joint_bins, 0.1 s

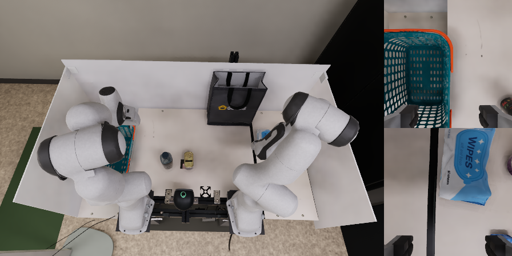R joints -35 23 -1 -159 -34 183 41, 307 -439 107, 1 2 -100, 3 -100 -2, 72. L joints 13 -9 1 -156 2 142 57, 370 373 242, -9 0 -100, 0 -100 0, 60. Camera -192 -5 1287, 47 0 -88, 2 -100 1

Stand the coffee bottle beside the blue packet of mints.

138 126 136 131 135 122 138 237 128 128 128 128 128 128 128 196
